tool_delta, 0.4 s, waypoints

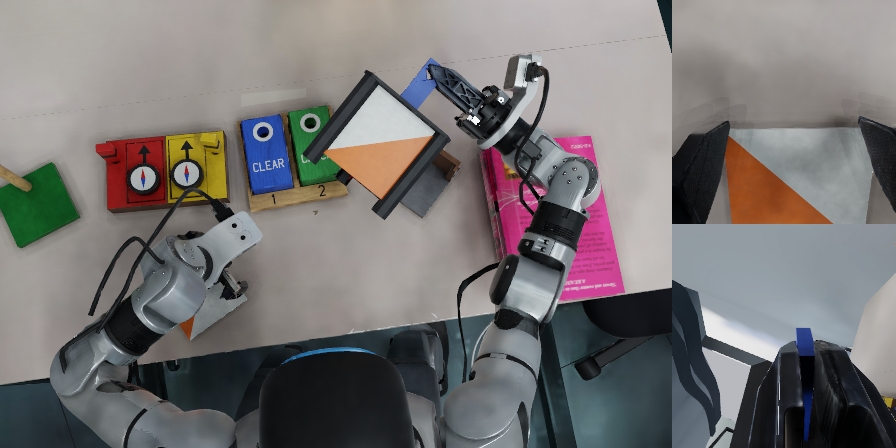R 118 697 348, -78 -26 57, -4 93 36, 8. L -153 899 148, 22 96 17, 60 0 -80, 73. Camera 921, 0 97 23, 100 0 0

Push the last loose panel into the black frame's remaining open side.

R500500500500500500492 L497502513500500500501
